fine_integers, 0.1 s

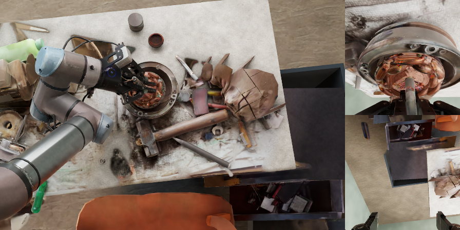R 375 -504 433, 48 -1 -88, 1 100 0, 88. L 592 67 93, -2 -82 -57, 100 0 -2, 13. Camera 274 -12 1276, 20 1 -98, 5 -100 0
37527,-50357,43309,129,26416,-39,8758,59176,6712,9256,16436,16575,-8773,1322

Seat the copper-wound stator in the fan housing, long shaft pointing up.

37528,-50358,43314,129,26415,-40,8760,59371,6742,8853,16437,16561,-8734,10
